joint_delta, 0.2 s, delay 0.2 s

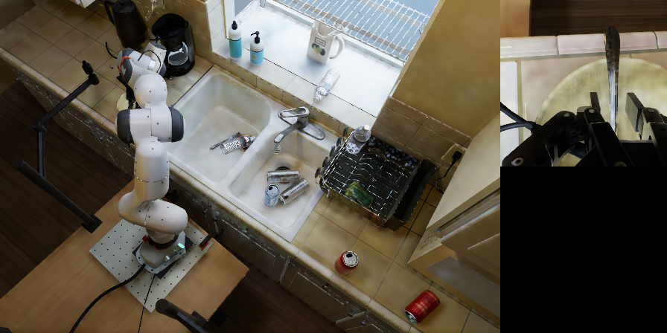R joints 23 26 28 -99 21 103 43, 298 502 56, -60 14 -79, 6 99 12, 32. Camera -112 -551 1417, 35 29 -89, 64 -77 0

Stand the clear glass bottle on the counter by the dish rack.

R486487497551496432508499
